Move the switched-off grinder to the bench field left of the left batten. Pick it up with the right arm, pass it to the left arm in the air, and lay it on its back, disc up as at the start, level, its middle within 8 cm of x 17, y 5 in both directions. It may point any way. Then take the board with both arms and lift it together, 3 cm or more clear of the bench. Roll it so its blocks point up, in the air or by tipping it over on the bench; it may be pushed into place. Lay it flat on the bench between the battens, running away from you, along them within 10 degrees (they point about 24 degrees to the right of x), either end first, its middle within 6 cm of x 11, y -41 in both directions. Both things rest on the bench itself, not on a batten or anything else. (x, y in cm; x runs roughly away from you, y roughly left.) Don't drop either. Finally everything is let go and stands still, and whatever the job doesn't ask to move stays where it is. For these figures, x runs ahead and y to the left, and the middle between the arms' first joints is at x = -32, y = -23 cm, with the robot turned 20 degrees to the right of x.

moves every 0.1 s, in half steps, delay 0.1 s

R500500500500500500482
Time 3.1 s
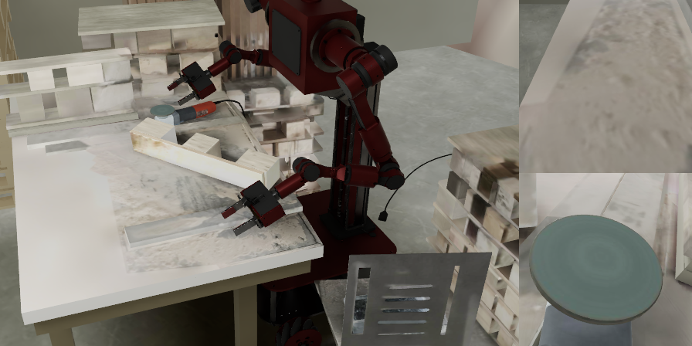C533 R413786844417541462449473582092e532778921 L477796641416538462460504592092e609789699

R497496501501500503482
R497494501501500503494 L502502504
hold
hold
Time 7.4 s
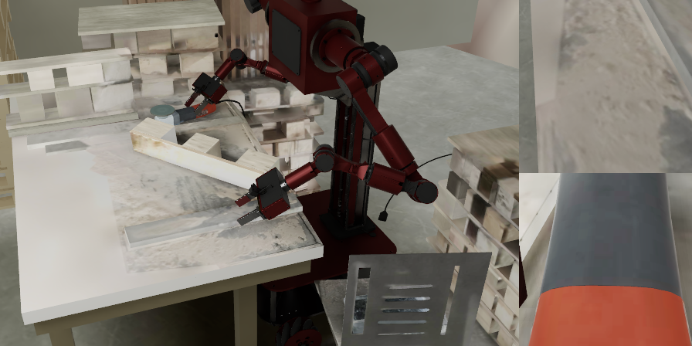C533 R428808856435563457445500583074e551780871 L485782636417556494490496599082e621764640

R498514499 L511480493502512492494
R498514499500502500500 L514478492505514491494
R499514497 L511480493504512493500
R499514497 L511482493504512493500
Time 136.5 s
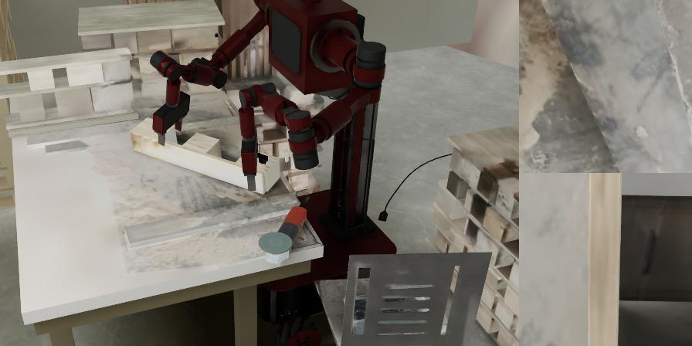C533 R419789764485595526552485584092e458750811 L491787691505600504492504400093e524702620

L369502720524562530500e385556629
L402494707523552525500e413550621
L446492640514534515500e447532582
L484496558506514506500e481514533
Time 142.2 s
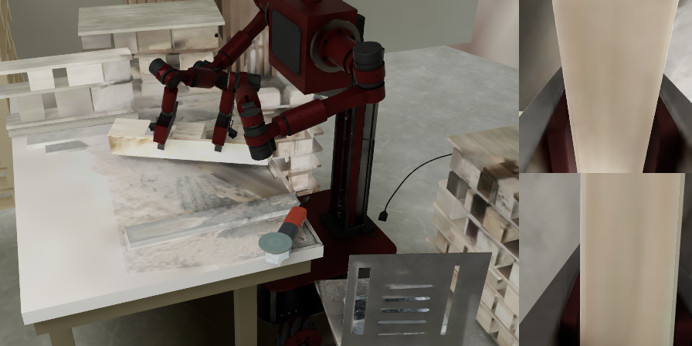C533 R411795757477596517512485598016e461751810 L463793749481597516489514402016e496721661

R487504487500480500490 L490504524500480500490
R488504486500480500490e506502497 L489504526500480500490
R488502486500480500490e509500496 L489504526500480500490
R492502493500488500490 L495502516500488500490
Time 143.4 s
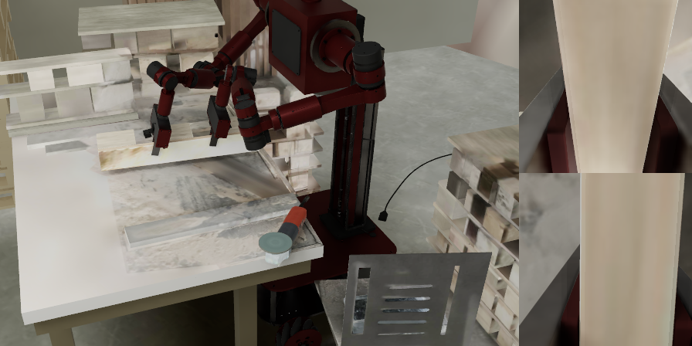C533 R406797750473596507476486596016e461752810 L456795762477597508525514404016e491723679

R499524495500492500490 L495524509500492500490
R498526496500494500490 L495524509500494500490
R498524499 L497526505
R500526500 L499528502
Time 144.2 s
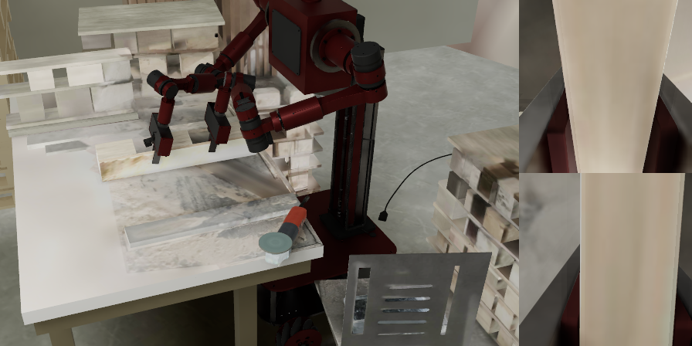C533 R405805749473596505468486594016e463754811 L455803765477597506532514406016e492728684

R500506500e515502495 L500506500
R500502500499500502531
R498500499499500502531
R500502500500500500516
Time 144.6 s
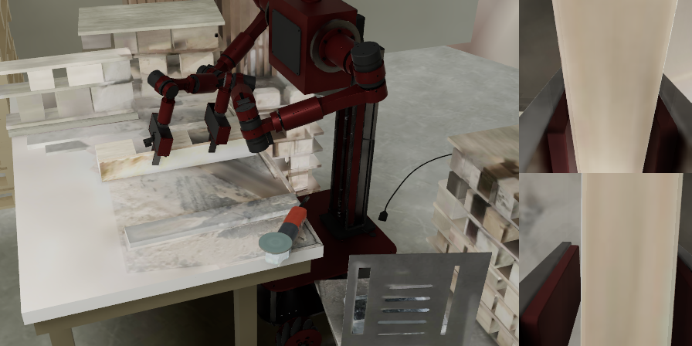C533 R405805748472596505468486594038e464754810 L454804765476597506532514406016e492728684

hold
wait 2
R500488500
R500476500
R500478500
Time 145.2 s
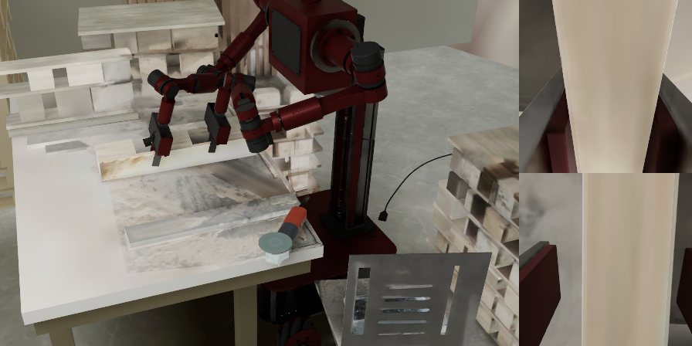C533 R405805749472596505468486594046e464754810 L454804765476597506532514406016e492728684

R498478499
R500474500
R500470500
R500470500
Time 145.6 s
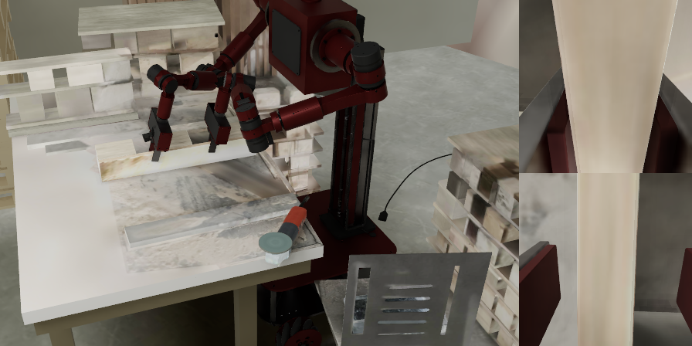C533 R405800749472596505468486594046e463753809 L454804765476597506532514406016e492728684

R500472500
R501474498e507490488
R499480502500500500506e509492489 L501500498507500504490
R500486504500500500506 L501500494513500505490
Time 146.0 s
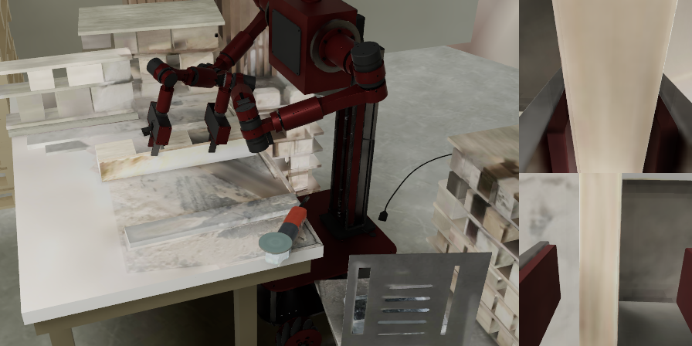C533 R405794749472596505468486594048e463751808 L454804764476597507532515406016e493729683

R497484510500500500509 L503502488521500508490
R496480511500500500507 L504502486527500509490
R495478513500500500508 L505504484529500510490
R495476513500500500507 L506506482531500511490
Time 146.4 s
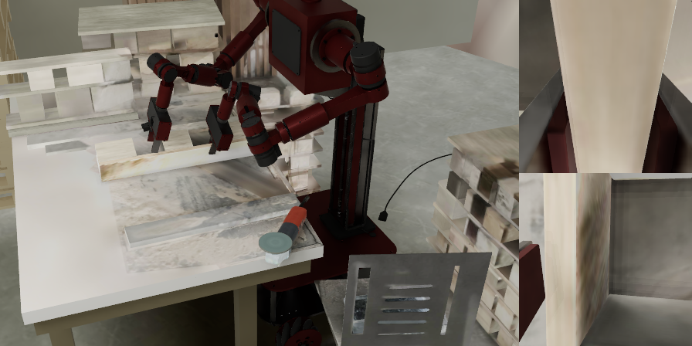C533 R405790750472596505468486594061e463750808 L455804762470593523531532410016e499735670

R496476514500500500508 L504508481531500511490
R496478514500500500507 L503508483529500510490
R495478513500500500509e505496496 L505508484529502510490
R495478513500500500507e506496494 L506508485531502511490
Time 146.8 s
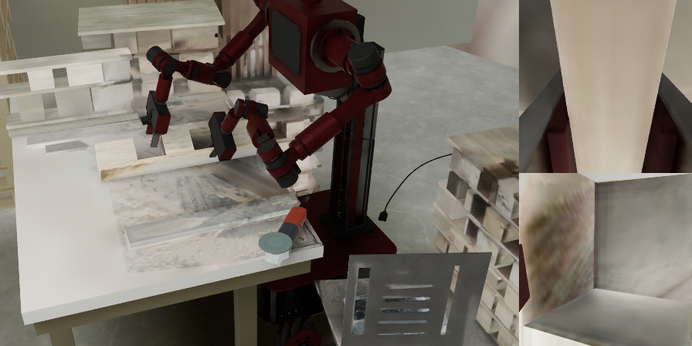C533 R403785753472596505468486594075e462750808 L456805759463582543528554420016e512746655

R496478514500500500508 L506510485531500511490
R496476514500500500507 L505512484529500510490
R495476513500500500508 L505512487527500509490
R495478513500500500506 L506510490527500509490
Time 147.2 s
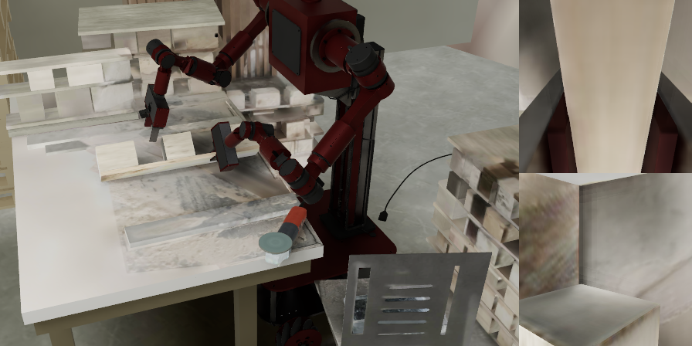C533 R402780756472596505468486594088e462749808 L457806756457568560523572434016e527755644

R496482511 L505510491523500509490
R498486508 L505508491519500507490
R498494503e509496493 L504506493510500503514
Re512498491 L502502492502500501511
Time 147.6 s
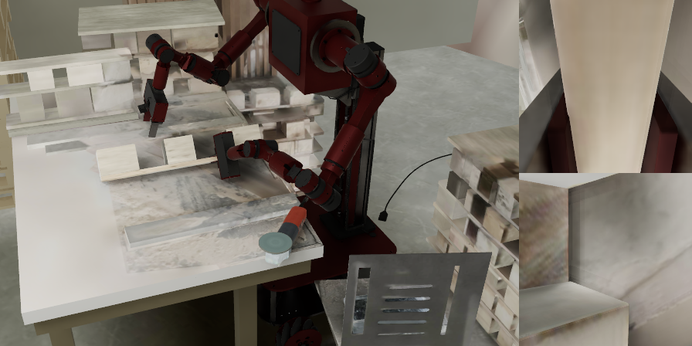C533 R402777758472596505468486594091e461749808 L457808755454556569519582446016e538759640

L502500492500502500519
L503500490499502502514
L506500485
L507500483
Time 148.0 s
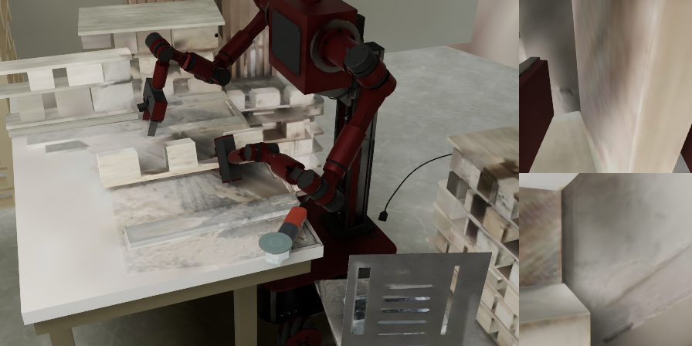C533 R401776759472596505469486594091e461748807 L458810751454556569520582447044e540759638

L508498479
L507498476
Re511498493 L507498476
Re512498491 L509500477
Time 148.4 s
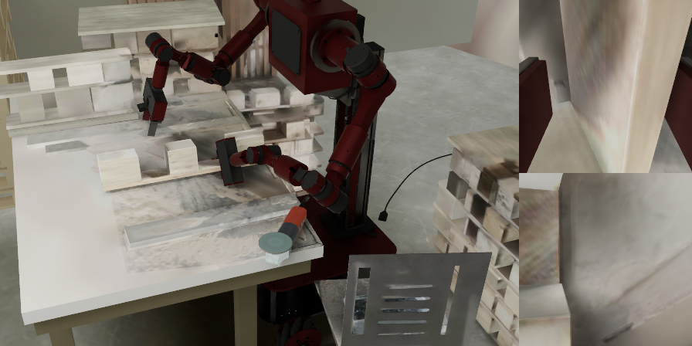C533 R401776759472596505468486594091e462748807 L460810747454556569520582446045e542757634

L508498479
L508496479
L506490478
L506486478
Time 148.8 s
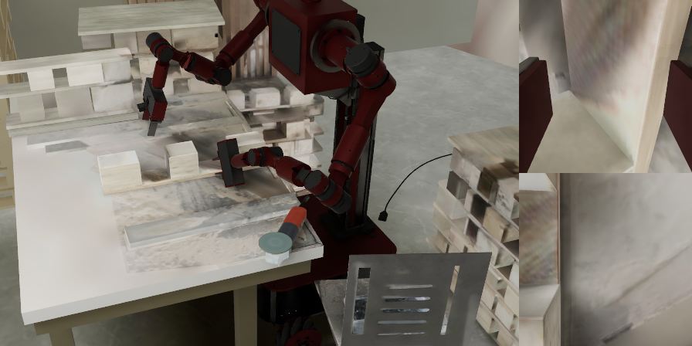C533 R401776759471596505468486594091e463748806 L461808743454555570519583447045e544755631

L506484482
L506482485500500500514
L504480486500500500514
Re512498491 L504480486
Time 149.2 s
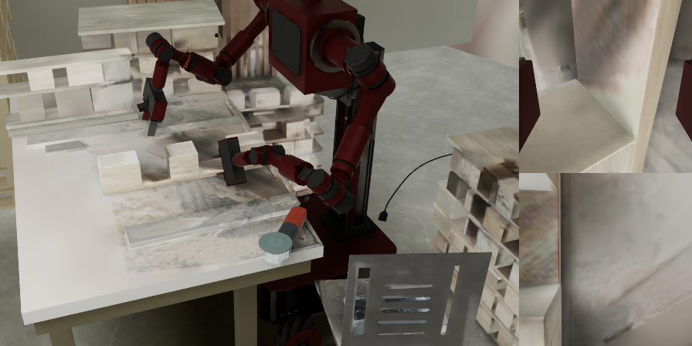C533 R401776758472596505468486594091e463748806 L463804740454555570519583448057e546751627

Re514498492 L503482488
L503486490
L502486492499502502534
L503486495499502502534
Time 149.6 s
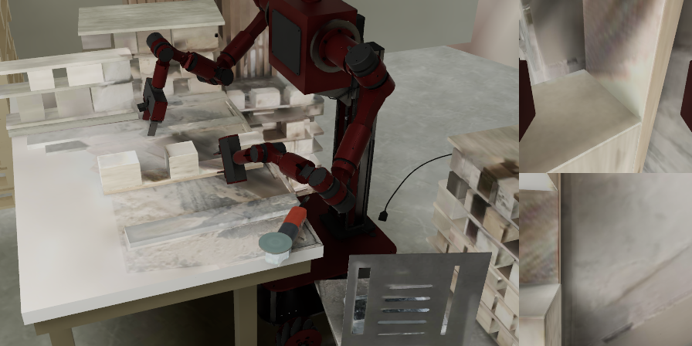C533 R401776758471596505468486594091e464747805 L463801738454555570519583448070e546749625

L503488495499500502511
L503490495
L500490496
L500490496
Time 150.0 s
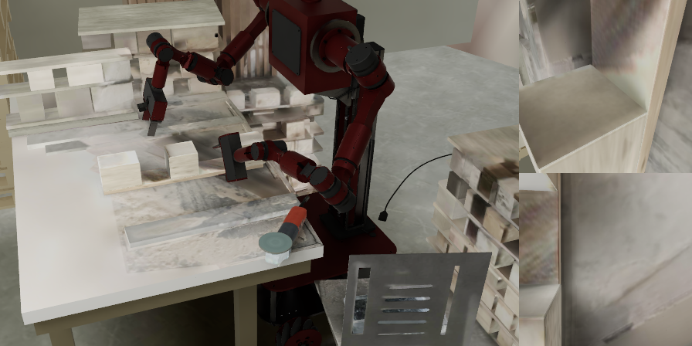C533 R401776758472596505469486594091e465747805 L464798736454555570519583448093e547747624

L502492497
Re511498493 L501492498
Re512496491 L501494498
L501494498
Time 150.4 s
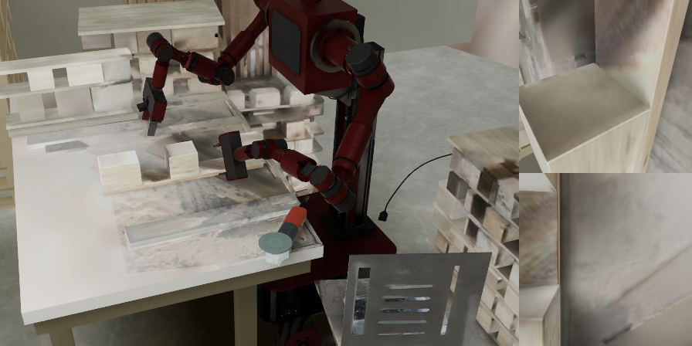C533 R401776759471596505468486594091e465747804 L464797736454555570519583448093e547746623

L501496498
L501496498
L501494498
L501494498
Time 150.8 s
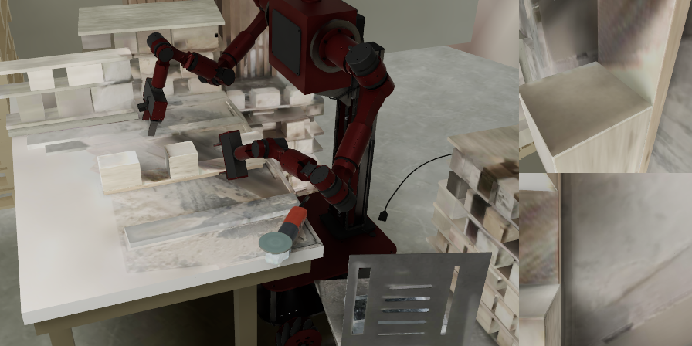C533 R401776758471596505468486594091e466747804 L464796736454555570519583447093e547746622

L501496498
L501496498
L501494498
L501494498
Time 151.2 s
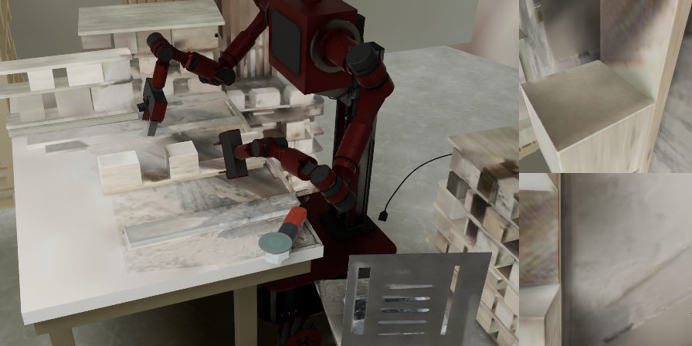C533 R401776758472596505468486594091e466747804 L464794735454555570519583447093e547745622

L501494498
Re511496493 L501496498
Re511496493 L500496500
L500498500
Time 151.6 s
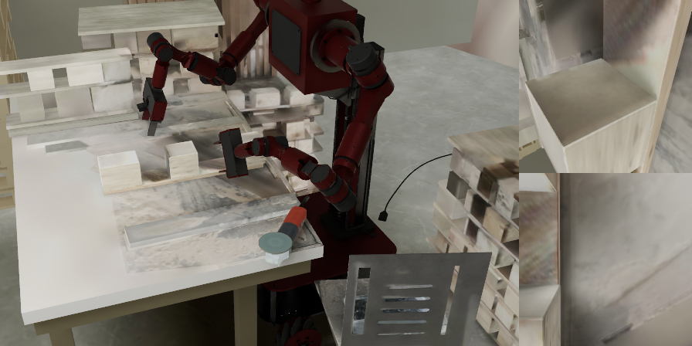C533 R401776759471596505468486594091e467747803 L464793735454555570519583447093e547744621

hold
hold
hold
hold
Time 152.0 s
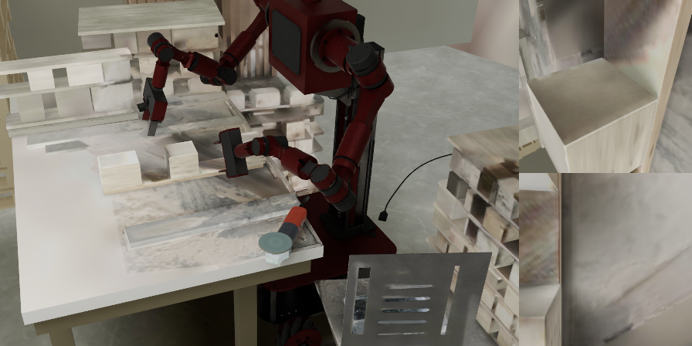C533 R401776758471596505468486594091e467746803 L464793735454555570519583447093e547744621

hold
hold
hold
hold
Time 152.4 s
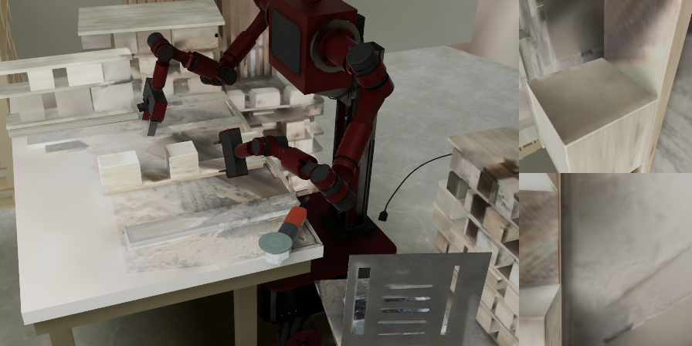C533 R401776758472596505468486594091e467746803 L464793735454555570519583447093e547744621

hold
hold
hold
hold
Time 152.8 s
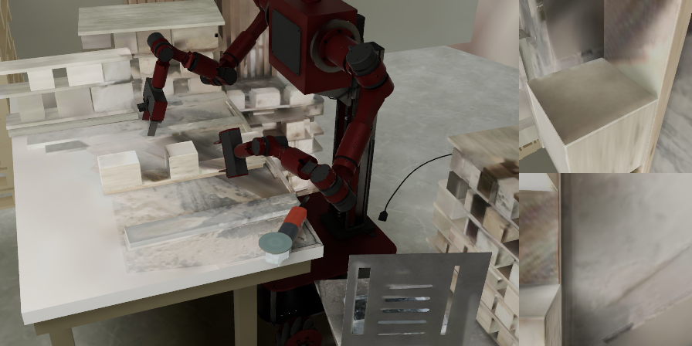C533 R401776758472596505468486594091e468746803 L464793735454555570519583447093e547744621

hold
hold
hold
hold
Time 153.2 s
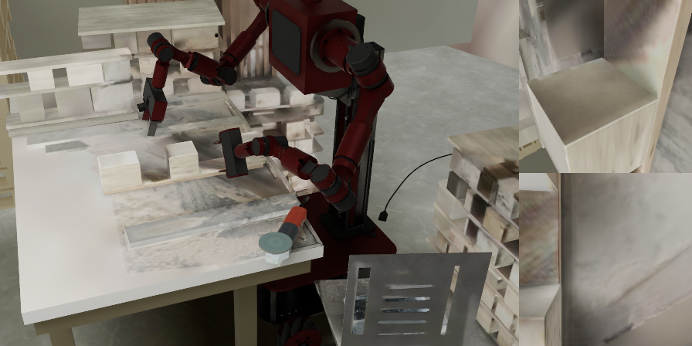C533 R401776758471596505468486594091e468746803 L464793735454555570519583447093e547744621

done
